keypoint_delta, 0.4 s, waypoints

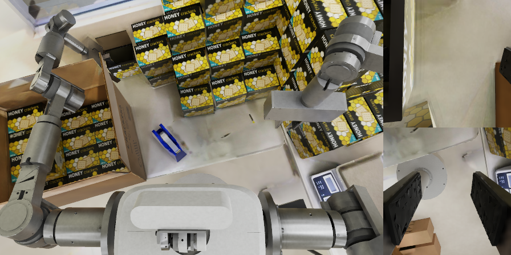R 235 720 227, 0 100 0, 100 0 -6, 41. L -416 1065 606, 47 88 -9, 26 -24 -93, 93. Camera 1179, -5 95 29, 100 5 0

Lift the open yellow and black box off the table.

R499498501505500501496500501 L499506498506497496503500504
